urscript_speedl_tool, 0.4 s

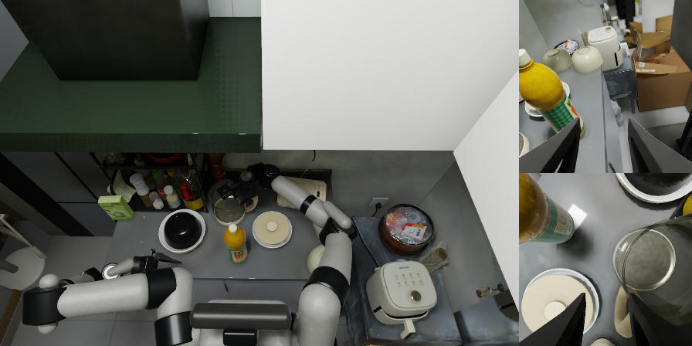R -95 1050 593, -30 94 -17, -56 -3 83, 35. L -282 1010 318, 96 29 -1, -7 20 -98, 39. Camera 1290, -1 83 56, 100 2 0

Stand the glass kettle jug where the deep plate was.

speedl(in_tool([-0.053, -0.079, -0.057, 0.00, 0.00, 0.01]), a=5) # right
rq_move(153) # right
speedl(in_tool([0.000, 0.000, 0.000, 0.00, 0.00, 0.00]), a=5) # left
rq_move(139) # left
